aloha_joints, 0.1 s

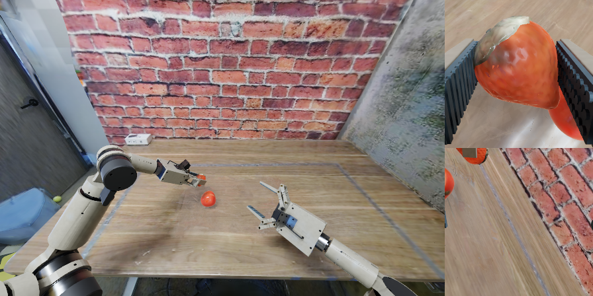R joints 155 -71 15 116 -22 -49 -163, 555 -102 156, 76 65 -9, 48 -46 74, 75. L joints -155 -109 122 -89 -19 87 3, 680 88 95, 43 -58 -69, -78 -63 5, 40. Base. Camera 254 -1 538, 82 0 -57, 0 -100 0
[-2.700, -1.896, 2.138, -1.561, -0.332, 1.525, 0.049, 0.53, 2.709, -1.232, 0.253, 2.030, -0.389, -0.848, -2.837, 0.99, 0.000, 0.000, 0.000]

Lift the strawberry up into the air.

[-2.652, -2.011, 2.265, -1.552, -0.388, 1.354, -0.057, 0.35, 2.709, -1.232, 0.253, 2.030, -0.389, -0.848, -2.837, 1.00, 0.000, 0.000, -0.001]
